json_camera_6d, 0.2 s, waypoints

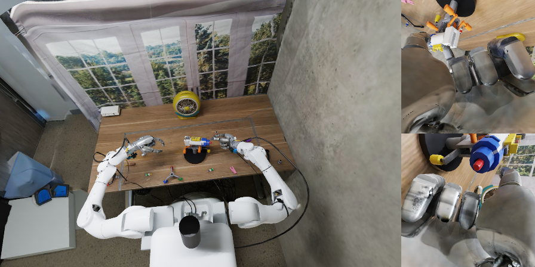R 83 35 1398, -96 9 27, -26 14 -96, 41, tips -40 -140 239, -38 -192 240, -11 -149 138, 8 -150 135, 27 -154 126. L -243 92 1322, 74 45 50, 18 -85 50, 26, tips -52 149 232, -52 185 233, -27 152 133, -6 155 129, 17 164 122. Camera 1406, -1 -55 -84
{"right": {"position": [0.083, 0.035, 1.398], "rotation": [0.123, 0.987, 0.107, -0.258, 0.136, -0.957], "gripper": 0.041, "thumb": [-0.040, -0.140, 0.239], "index": [-0.038, -0.192, 0.240], "middle": [-0.011, -0.149, 0.138], "ring": [0.008, -0.150, 0.135], "little": [0.027, -0.154, 0.126]}, "left": {"position": [-0.243, 0.092, 1.322], "rotation": [-0.648, 0.281, 0.708, 0.181, -0.846, 0.501], "gripper": 0.026, "thumb": [-0.052, 0.149, 0.232], "index": [-0.052, 0.185, 0.233], "middle": [-0.027, 0.152, 0.133], "ring": [-0.006, 0.155, 0.129], "little": [0.017, 0.164, 0.122]}}

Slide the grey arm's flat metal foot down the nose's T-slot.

{"right": {"position": [0.073, 0.034, 1.394], "rotation": [0.182, 0.969, 0.169, -0.273, 0.215, -0.938], "gripper": 0.044, "thumb": [-0.040, -0.141, 0.239], "index": [-0.038, -0.191, 0.240], "middle": [-0.011, -0.149, 0.138], "ring": [0.008, -0.150, 0.135], "little": [0.027, -0.154, 0.126]}, "left": {"position": [-0.265, 0.086, 1.329], "rotation": [-0.669, 0.267, 0.694, 0.178, -0.849, 0.498], "gripper": 0.025, "thumb": [-0.052, 0.149, 0.232], "index": [-0.052, 0.185, 0.233], "middle": [-0.027, 0.152, 0.133], "ring": [-0.006, 0.155, 0.129], "little": [0.017, 0.164, 0.122]}}
